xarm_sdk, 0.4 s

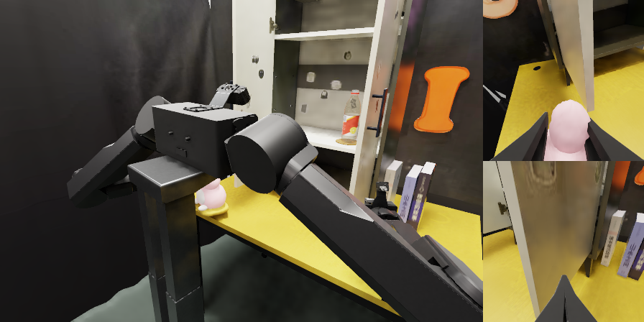R 560 -244 251, 76 65 -4, 65 -76 1, 0. L 414 346 240, 97 -6 -22, -11 -98 -19, 36. Base. Camera -249 -508 663, 65 68 -34, 72 -69 0
right.set_servo_cartesian([560.2, -244.3, 251.0, 169.3, -87.9, 51.3])
right.set_gripper_position(0)
left.set_servo_cartesian([414.5, 345.5, 240.0, -138.7, -73.0, -46.2])
left.set_gripper_position(303)
base.move(0.0, 0.0, 0.0)

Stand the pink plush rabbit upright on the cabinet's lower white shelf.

right.set_servo_cartesian([578.4, -237.9, 250.9, 175.8, -88.9, 46.3])
left.set_servo_cartesian([414.4, 285.1, 242.2, -138.1, -73.6, -46.9])
left.set_gripper_position(61)
